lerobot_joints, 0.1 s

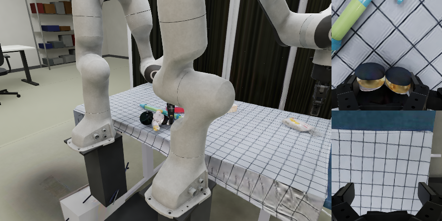R joints -5 -13 -32 -139 -9 128 10, 371 -524 235, 0 0 -100, -100 -9 0, 85. L joints -21 3 -11 -164 4 166 -35, 299 64 39, 0 1 -100, -72 -70 -1, 62. Camera -482 -571 520, 70 60 -39, 65 -76 0
{"right_j1.pos": -4.6, "right_j2.pos": -12.7, "right_j3.pos": -31.7, "right_j4.pos": -139.3, "right_j5.pos": -8.7, "right_j6.pos": 128.1, "right_j7.pos": 10.2, "right_grip.pos": 100, "left_j1.pos": -20.5, "left_j2.pos": 2.6, "left_j3.pos": -10.9, "left_j4.pos": -164.0, "left_j5.pos": 4.5, "left_j6.pos": 166.4, "left_j7.pos": -34.6, "left_grip.pos": 72}

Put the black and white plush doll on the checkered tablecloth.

{"right_j1.pos": -4.6, "right_j2.pos": -12.7, "right_j3.pos": -31.7, "right_j4.pos": -139.3, "right_j5.pos": -8.7, "right_j6.pos": 128.1, "right_j7.pos": 10.2, "right_grip.pos": 100, "left_j1.pos": -20.6, "left_j2.pos": 7.4, "left_j3.pos": -9.9, "left_j4.pos": -161.8, "left_j5.pos": 6.7, "left_j6.pos": 168.9, "left_j7.pos": -36.6, "left_grip.pos": 25}
